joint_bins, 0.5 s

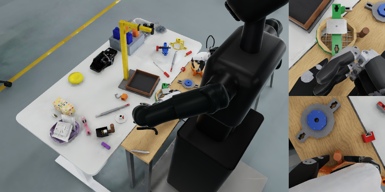R joints -15 -10 69 110 -140 25 -43, 297 -264 57, 10 30 -95, 92 -39 -3, 26, tips -15 120 192, -16 174 200, -26 128 150, -48 134 143, -69 139 137. L joints -55 33 17 -80 -146 41 24, 263 62 87, 37 -34 -86, -67 -75 1, 32, tips 57 129 192, 60 184 201, 60 135 146, 80 139 136, 101 145 128. Camera -145 775 1143, 40 -48 -78, -77 -64 0

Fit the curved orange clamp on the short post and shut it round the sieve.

127 128 128 129 128 128 126 84 128 128 128 128 128 128 128 128 128 128 128 128 128 128 128 128 128 128 128 128 128 128 97 128 128 128 128 128 128 128 128 128 128 128 128 128 128 128
